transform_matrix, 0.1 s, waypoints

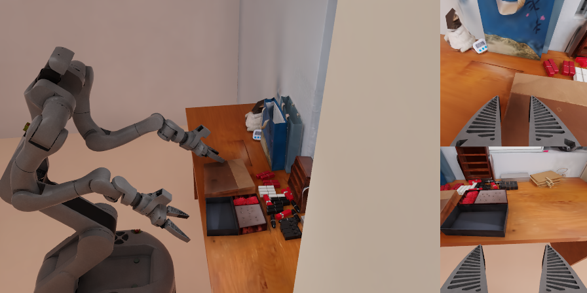R 425 -228 88, 74 0 -67, 0 -100 0, 119. L 601 248 88, 70 25 -67, 33 -94 0, 59. Base. Camera 436 -1468 1328, 8 82 -56, 100 -10 0
right matrix: 0.672 -0.004 0.740 0.425 -0.003 -1.000 -0.003 -0.228 0.740 0.000 -0.672 0.088; gripper: 0.119
left matrix: 0.632 0.334 0.700 0.601 0.225 -0.943 0.247 0.248 0.742 0.002 -0.671 0.088; gripper: 0.059
base: 0.000 0.000 0.000

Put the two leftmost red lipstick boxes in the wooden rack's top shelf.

right matrix: 0.672 -0.004 0.740 0.425 -0.003 -1.000 -0.003 -0.228 0.741 -0.001 -0.672 0.088
left matrix: 0.632 0.336 0.698 0.600 0.229 -0.942 0.246 0.248 0.740 0.005 -0.673 0.088; gripper: 0.061
base: 0.008 -0.006 0.000
